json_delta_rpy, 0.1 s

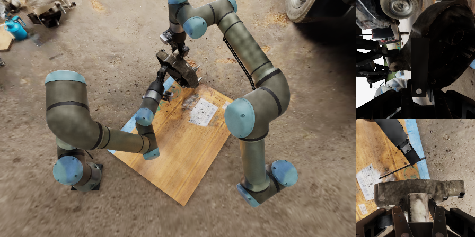R 566 1 328, 0 0 -100, 77 64 0, 49. L 497 70 286, 96 -24 -16, -13 14 -98, 31. Camera -142 3 1117, 41 -1 -91, 1 -100 1

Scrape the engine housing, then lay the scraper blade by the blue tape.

{"right": {"grip": 0.13}, "left": {"position": {"x": -0.7, "y": 0.8, "z": 0.4}, "grip": 0.01}}
